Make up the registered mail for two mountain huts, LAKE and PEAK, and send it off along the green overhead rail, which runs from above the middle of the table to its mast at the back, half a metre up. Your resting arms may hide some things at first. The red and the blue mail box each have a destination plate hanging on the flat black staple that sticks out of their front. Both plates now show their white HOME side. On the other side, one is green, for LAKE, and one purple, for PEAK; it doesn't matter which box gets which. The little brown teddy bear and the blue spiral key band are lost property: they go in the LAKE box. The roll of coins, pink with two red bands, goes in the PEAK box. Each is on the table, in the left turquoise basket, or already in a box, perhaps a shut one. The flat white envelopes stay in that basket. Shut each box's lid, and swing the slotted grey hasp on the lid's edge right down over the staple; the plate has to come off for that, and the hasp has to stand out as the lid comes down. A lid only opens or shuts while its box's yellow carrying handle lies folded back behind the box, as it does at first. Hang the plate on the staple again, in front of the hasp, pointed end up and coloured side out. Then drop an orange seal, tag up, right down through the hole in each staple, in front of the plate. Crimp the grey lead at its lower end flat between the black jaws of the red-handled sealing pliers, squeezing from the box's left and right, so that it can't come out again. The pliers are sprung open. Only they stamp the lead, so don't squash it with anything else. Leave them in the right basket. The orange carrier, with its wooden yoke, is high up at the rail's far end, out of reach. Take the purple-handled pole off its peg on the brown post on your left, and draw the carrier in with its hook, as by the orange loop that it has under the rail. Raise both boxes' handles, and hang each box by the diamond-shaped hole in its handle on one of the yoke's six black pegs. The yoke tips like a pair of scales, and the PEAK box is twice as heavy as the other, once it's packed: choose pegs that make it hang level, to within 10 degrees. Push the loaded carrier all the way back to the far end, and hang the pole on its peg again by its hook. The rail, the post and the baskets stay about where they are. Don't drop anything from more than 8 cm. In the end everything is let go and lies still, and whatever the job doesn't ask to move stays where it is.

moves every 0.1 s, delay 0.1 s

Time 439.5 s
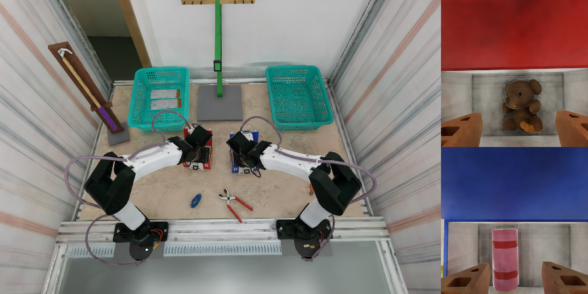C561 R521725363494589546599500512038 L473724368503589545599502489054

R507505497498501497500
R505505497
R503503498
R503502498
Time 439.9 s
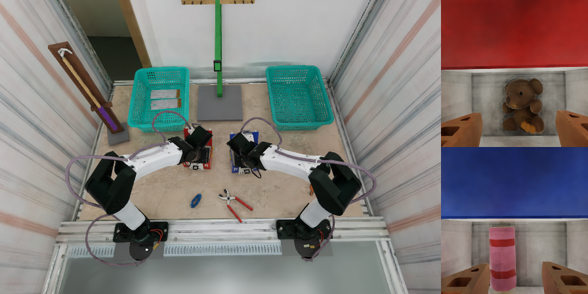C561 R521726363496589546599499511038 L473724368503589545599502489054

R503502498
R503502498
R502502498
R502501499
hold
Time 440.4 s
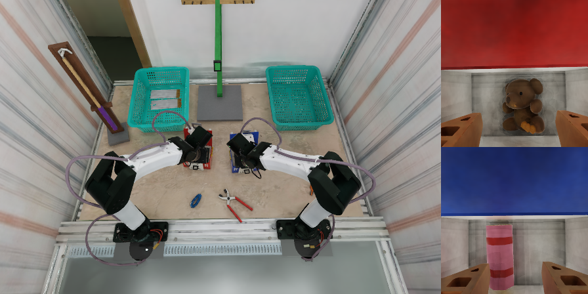C561 R522727362497589545599498511038 L473724368503589545599502489054

hold
hold
R500476498500500500492 L500478496
R500453496500500501492 L500455493
R499442488500503503493 L500443475500505500500
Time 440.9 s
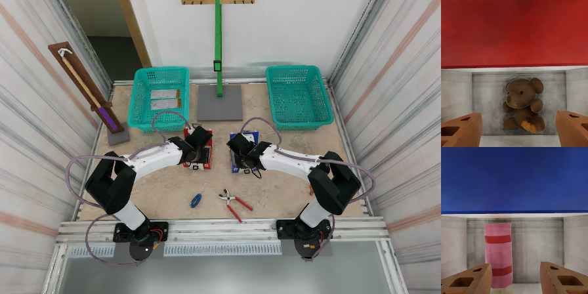C561 R522722361499590543599496511030 L473721367502590544599503488054

R498440480500507505500 L502436460501509499500
R501459477498511506500 L493455448500511500500
R503477481495514505500 L483478448498511501500
R505489487494516505500 L476495453497510503500
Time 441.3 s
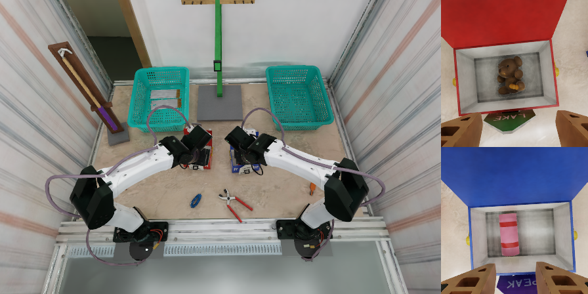C561 R522711357499591541600501501028 L473708354510588546598500478054

R502490490494516506500 L472509453495511504500
R498490492494516507500 L476511455496513503500
R495492493494517508500 L478512456497514502500
R495495492493517508500 L492514457497515501500
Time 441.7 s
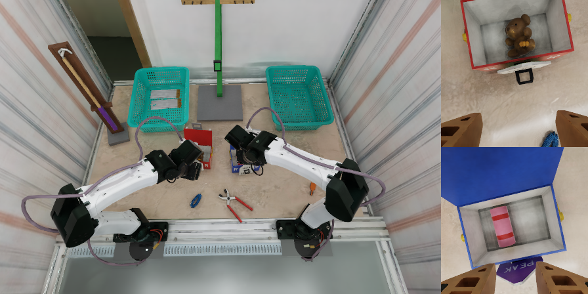C561 R523709356502593538599504484028 L465712341512590543595502469054

R495497490492517508500 L505516459497515501500
R495496490492517508500 L514520460497514501500
R494496492493512507500 L511513473498509499500
R494496492493512506500 L513511477499506497500
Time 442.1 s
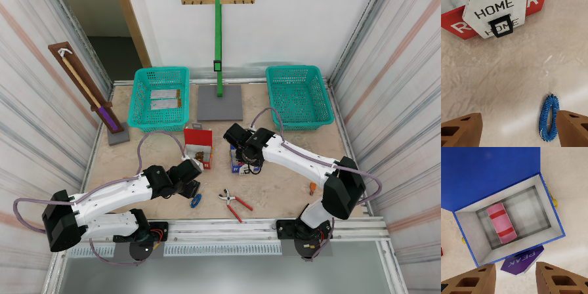C561 R523708354504594533595507468028 L468720329514592537589505454054

R495497492493513506500 L518510477500505496500
R495496491492515507500 L522515470500508496500
R496496492494512506500 L516510480501505497500
R496496490493515506500 L508504494502500497500
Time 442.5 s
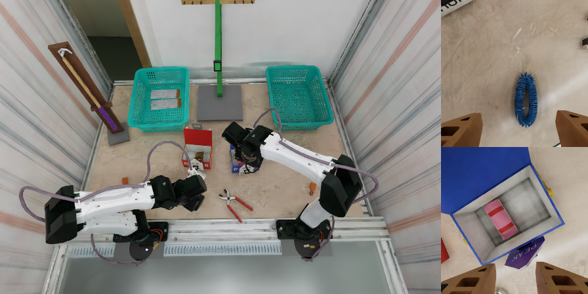C561 R523708353505596528590508456028 L473725320519592533584503446054

R496496489491519506500 L504497503503497497500
R496496489490523506500 L503496505503497498500
R496496488489526506500 L501497504502498499500
R498496486489527505500 L501497503
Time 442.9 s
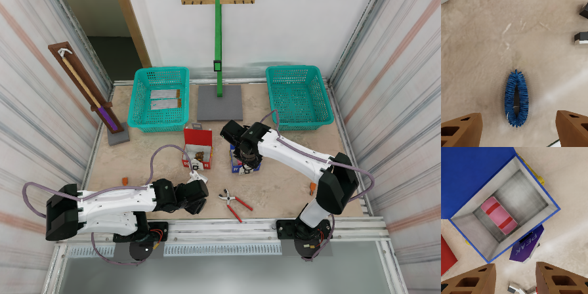C561 R522707352507597522578508438028 L473725321519592535585502447054

R499496485489528505500 L501497502
R500498487489529504500 L501497502
R501499488489529503500 L501497501
R502502491489529502500 L501498500
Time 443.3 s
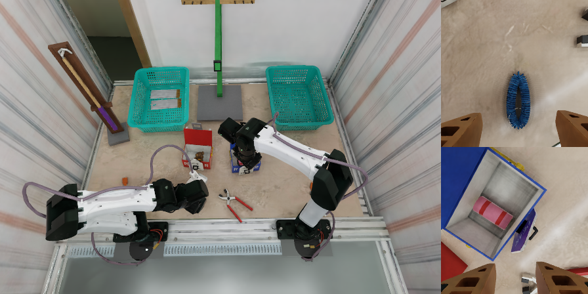C561 R521707351509599514561506421028 L473725321519591536585502448054

R502503493489529502500 L501498500
R503510495491522502500 L502498500
R502515496493514502500 L502498500
R501518496494508502500 L502498500
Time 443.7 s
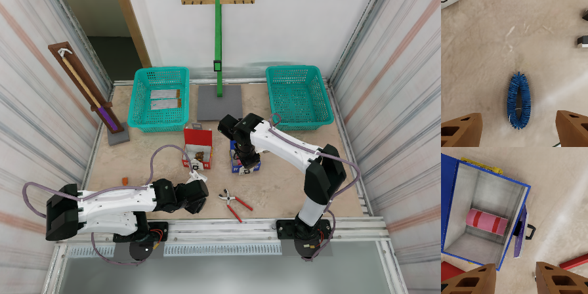C561 R523709351511599507541502409028 L473725321519591536586502448054

R500518495494504502500 L501498500
R498518496495503502500 L501498500
R496516497496502503500 L501498500
R496515496497501503500 L501498500
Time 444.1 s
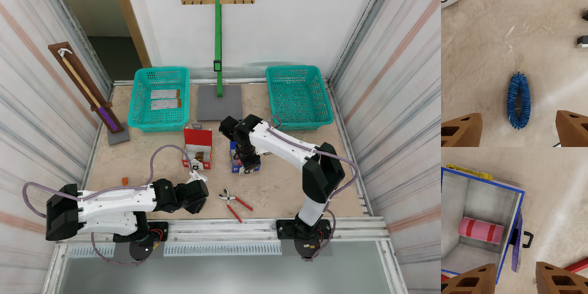C561 R523713351512599505539500408028 L473725321519591536586502448054

R496515496497501503500 L501498500
R496515496497501503500 L501498500
R496514496497501503500 L501498500
R496512496497501503500 L501498500
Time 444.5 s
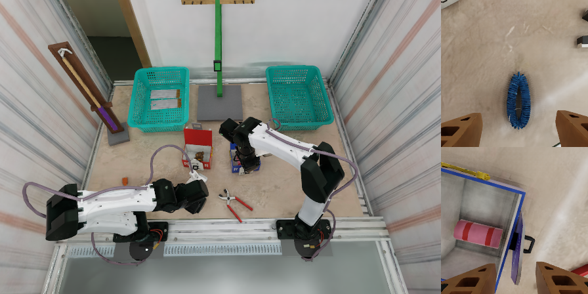C561 R523716351512599505539500408028 L473724321519591536586502448054

R496509496497501503500
R497507496497501503500
R497506495496501503500
R498506495496501502500
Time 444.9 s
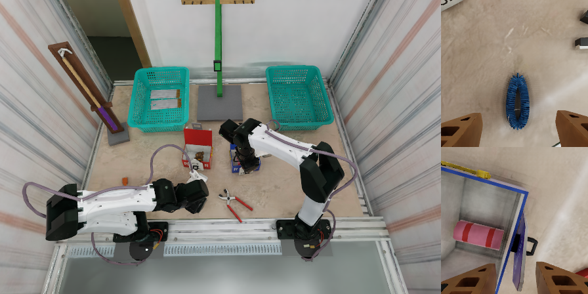C561 R523717351511599505539500408028 L473724321519591536586502448054

R498504496497501502500
R499503497
R499502498
hold
